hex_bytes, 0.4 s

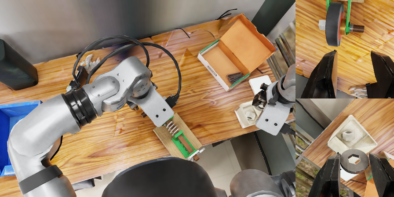R 294 596 174, 0 100 -1, -89 1 46, 35. L -11 577 185, 10 99 4, -75 10 -65, 42. Camera 698, 0 95 31, 100 0 0

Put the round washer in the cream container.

800800800800800800FFF83D76E81E79D7F785A79F
